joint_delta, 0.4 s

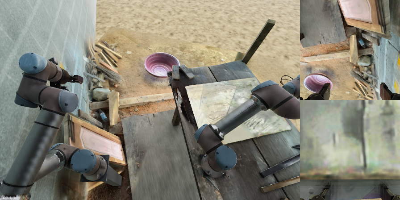R joints 27 -34 55 -112 -90 21, 492 -1052 6, 0 0 -100, 99 11 0, 87. L joints 73 -126 111 -102 -81 -14, 374 451 437, 47 1 -88, 0 100 1, 87. Camera -187 37 1079, 56 -2 -83, -2 -100 0

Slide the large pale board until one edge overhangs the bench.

R501503503494499501501
